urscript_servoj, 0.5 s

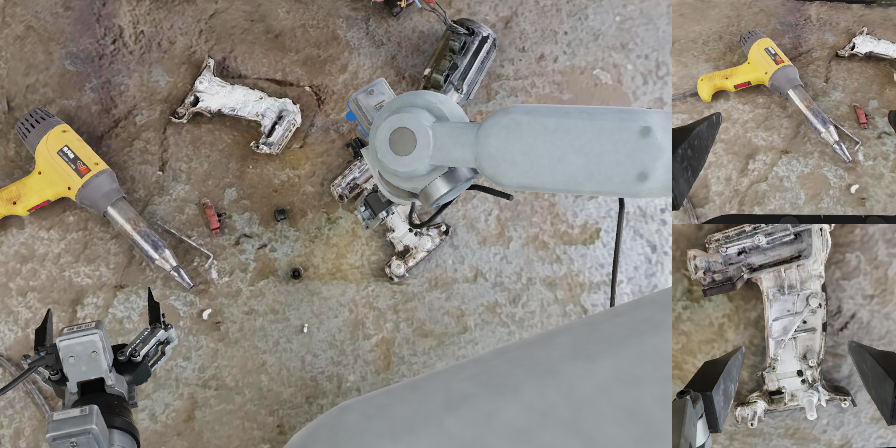R joints -30 56 -50 88 111 -38 59, 321 -116 38, 1 0 -100, 21 -98 0, 69. L joints 115 -73 -30 -122 -12 15 -3, 299 230 210, 80 -8 -60, -12 -99 -2, 101. Camera 106 40 1189, 19 -7 -98, -33 -94 0
servoj([-0.5179, 0.9776, -0.8684, 1.5406, 1.9314, -0.6554, 1.0326]) # right
rq_move(81) # right
servoj([2.0027, -1.2737, -0.5295, -2.1262, -0.2033, 0.2553, -0.0583]) # left
rq_move(0) # left

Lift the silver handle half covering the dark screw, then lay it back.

servoj([-0.4848, 0.9981, -0.9331, 1.4804, 1.9324, -0.6299, 0.9823]) # right
rq_move(229) # right
